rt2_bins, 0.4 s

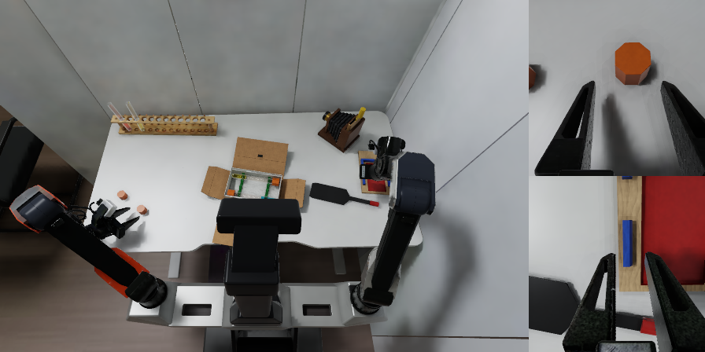R 397 -387 71, 43 -2 -90, -5 -100 0, 19. L 245 447 31, 68 -51 -52, -61 -80 -1, 47. Camera -114 -35 986, 48 2 -88, 2 -100 -1

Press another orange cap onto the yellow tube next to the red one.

0 128 128 128 128 128 128 201 137 122 122 129 128 127 125
